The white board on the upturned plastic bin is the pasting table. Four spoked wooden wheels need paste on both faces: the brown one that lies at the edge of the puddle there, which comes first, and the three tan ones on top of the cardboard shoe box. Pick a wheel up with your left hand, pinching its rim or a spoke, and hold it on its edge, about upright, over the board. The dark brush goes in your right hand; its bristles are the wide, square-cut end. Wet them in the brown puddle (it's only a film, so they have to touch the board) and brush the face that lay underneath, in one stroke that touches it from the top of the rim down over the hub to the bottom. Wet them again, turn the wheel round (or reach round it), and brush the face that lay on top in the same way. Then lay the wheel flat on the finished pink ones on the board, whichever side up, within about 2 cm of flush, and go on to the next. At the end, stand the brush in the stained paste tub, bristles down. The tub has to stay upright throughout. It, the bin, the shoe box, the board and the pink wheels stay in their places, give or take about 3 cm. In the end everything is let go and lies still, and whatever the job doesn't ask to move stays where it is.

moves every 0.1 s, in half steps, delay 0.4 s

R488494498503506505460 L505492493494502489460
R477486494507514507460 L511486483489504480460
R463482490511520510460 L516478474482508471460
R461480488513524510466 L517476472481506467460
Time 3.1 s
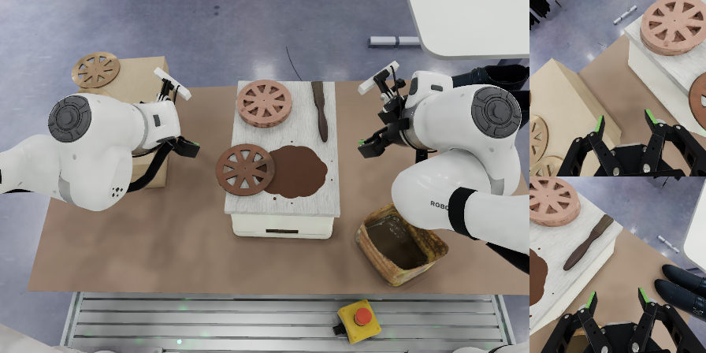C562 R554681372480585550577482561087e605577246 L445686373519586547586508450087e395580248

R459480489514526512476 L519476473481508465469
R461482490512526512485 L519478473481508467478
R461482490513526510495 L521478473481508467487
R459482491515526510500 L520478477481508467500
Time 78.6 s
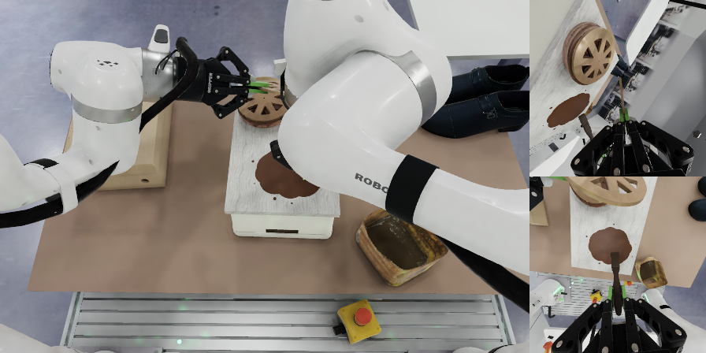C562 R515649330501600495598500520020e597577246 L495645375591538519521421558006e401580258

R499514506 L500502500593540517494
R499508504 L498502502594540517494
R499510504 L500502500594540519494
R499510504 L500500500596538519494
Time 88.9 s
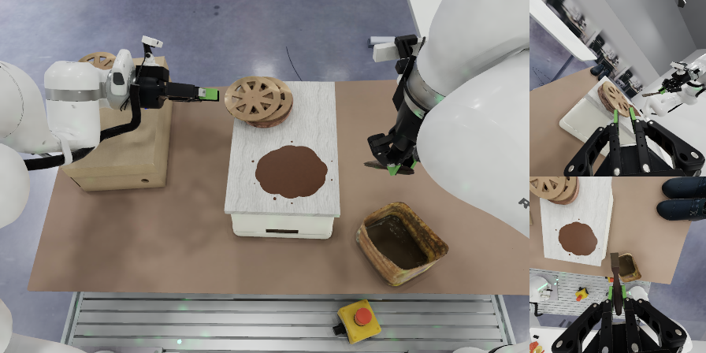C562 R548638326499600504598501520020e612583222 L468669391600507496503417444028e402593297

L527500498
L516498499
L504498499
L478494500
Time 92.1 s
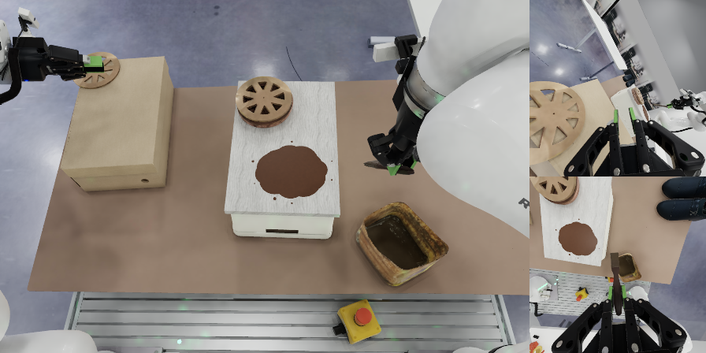C562 R548638326499600504598501520020e612583222 L397667414594526521532411468028e384600304

L438518520
L442514519498498502500
L442516519496498501500
L466510513
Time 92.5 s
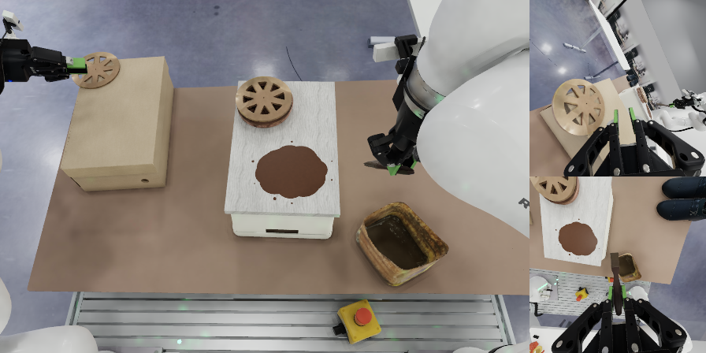C562 R548638326499600504598501520020e612583222 L384672418593528522534411471028e379607310

L472506510
L472508512
L472506510
L479504507498500500500
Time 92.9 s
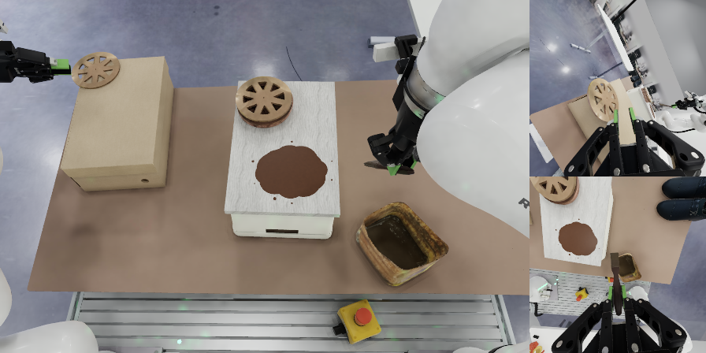C562 R548638326499600504598501520020e612583222 L372676421592530524536411473028e373615314

L482502509
L485504508
L485506504
L489502504
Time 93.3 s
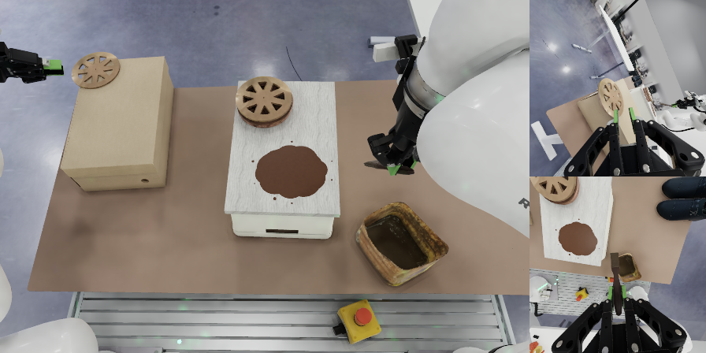C562 R548638326499600504598501520020e612583222 L366678423592530524536411473028e369620316

L491498505
L491500505498498500500
L489502504
L491502503
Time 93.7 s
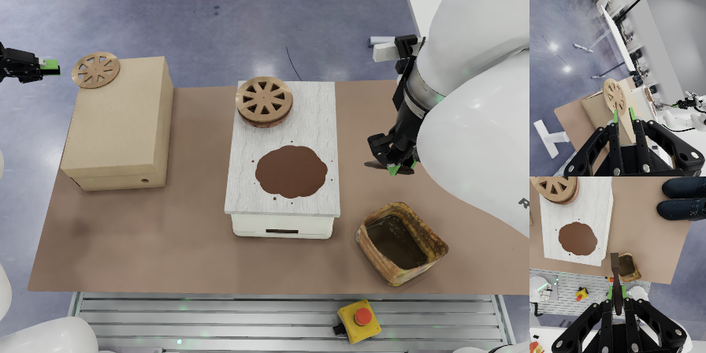C562 R548638326499600504598501520020e612583222 L363679424592531524536411474028e367622317

L491502505
L491502505
L493500505
hold
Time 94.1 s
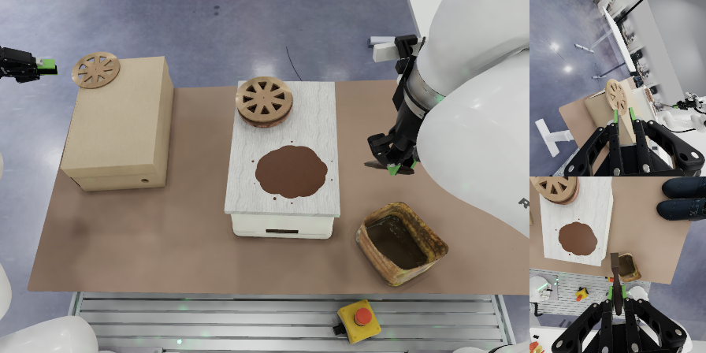C562 R548638326499600504598501520020e612583222 L361679425592531524537411475028e366624317

hold
hold
hold
hold
